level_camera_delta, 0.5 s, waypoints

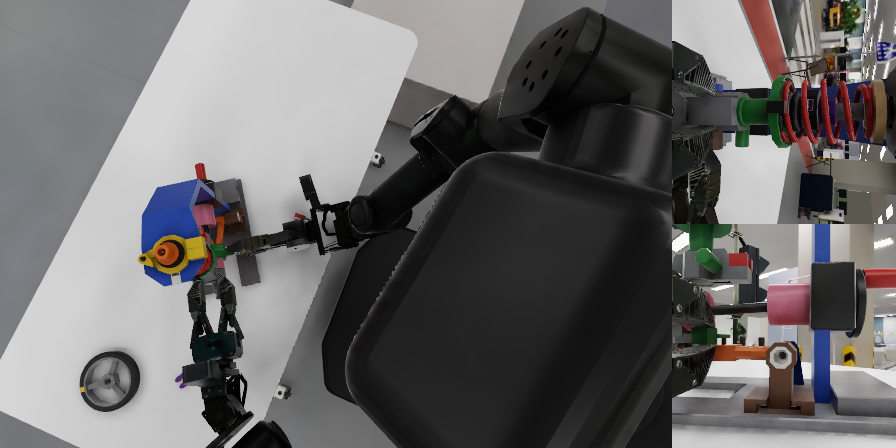R -222 889 102, -98 -1 -22, -1 100 0, 16. L -249 826 43, -21 20 96, 98 0 22, 26. Camera 958, 0 98 18, 100 0 0

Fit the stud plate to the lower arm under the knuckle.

R500503500501500500484 L500501500499499500474
